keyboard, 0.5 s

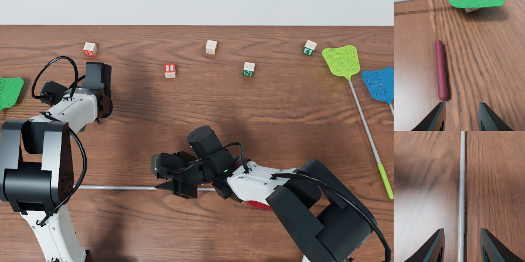R -104 820 231, -84 54 -1, -1 0 100, 31. L -371 820 426, -73 63 27, 29 -7 96, 29. Camera 893, -2 91 41, 100 2 0

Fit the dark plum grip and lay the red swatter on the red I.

R> w2 x1 L> a1
